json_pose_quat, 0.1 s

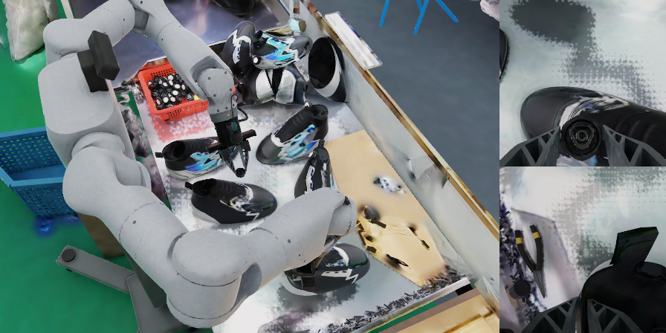R 317 -379 168, -19 -2 -98, 35 93 -8, 5. L 318 -27 144, 5 -58 -81, -100 -9 0, 29. Camera 67 -703 1146, 23 54 -81, 92 -38 0
{"right": {"position": [0.317, -0.379, 0.168], "rotation": [0.093, -0.179, -0.979, 0.026], "gripper": 0.005}, "left": {"position": [0.318, -0.027, 0.144], "rotation": [0.209, 0.701, -0.643, 0.227], "gripper": 0.029}}

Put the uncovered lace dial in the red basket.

{"right": {"rotation": [0.093, -0.179, -0.979, 0.025], "gripper": 0.000}, "left": {"position": [0.316, 0.001, 0.144], "rotation": [0.205, 0.706, -0.640, 0.223], "gripper": 0.000}}
